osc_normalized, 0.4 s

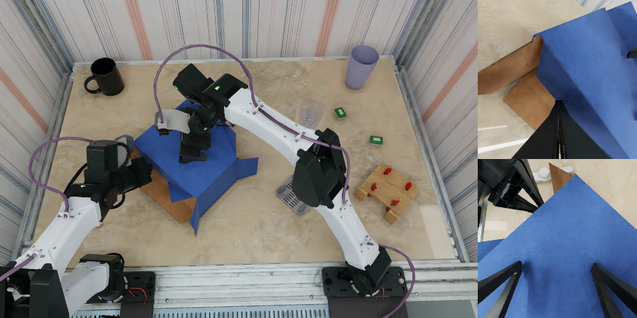R 318 132 159, -1 50 -86, 100 3 1, 90. L 282 230 107, 63 -34 -69, 7 -87 49, 0. Camera -169 -2 936, 50 0 -87, -2 -100 -1

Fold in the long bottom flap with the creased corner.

[0.000, 0.000, 0.000, 0.000, 0.000, 0.000, -1.00, -0.042, -0.003, -0.031, -0.015, 0.054, -0.012, 1.00]
